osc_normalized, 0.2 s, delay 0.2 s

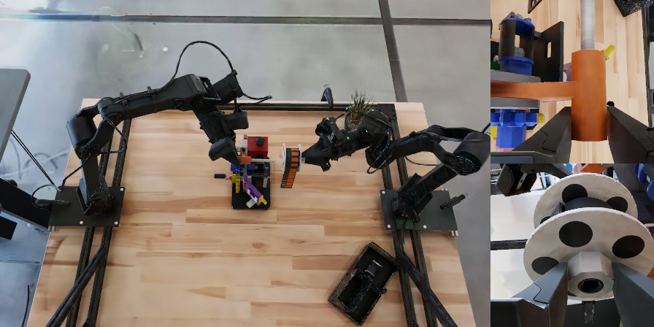R 89 -138 199, -36 93 3, -8 1 -100, 24. L 79 43 198, -56 -49 -66, -77 1 64, 18. Camera -300 14 1030, 41 1 -91, 1 -100 0

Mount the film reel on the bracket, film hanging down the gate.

[-0.015, 0.022, -0.002, 0.000, 0.008, 0.004, 1.00, 0.000, 0.000, 0.000, 0.000, 0.000, 0.000, 1.00]
